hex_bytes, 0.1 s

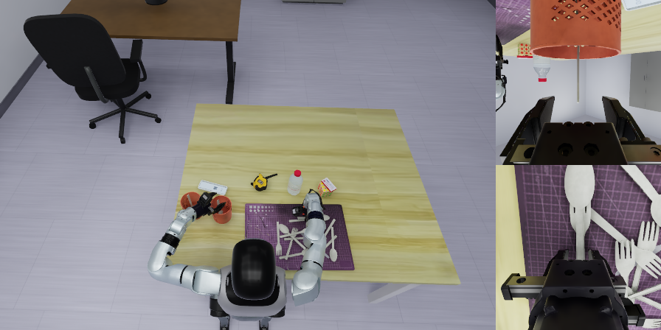R 277 1165 524, 2 100 1, 8 1 -100, 26. L -105 1024 542, 69 32 65, -69 1 73, 55. Camera 1184, 1 82 57, 100 -1 0

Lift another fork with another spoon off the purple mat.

800800800800800800A978008008008008008004C6
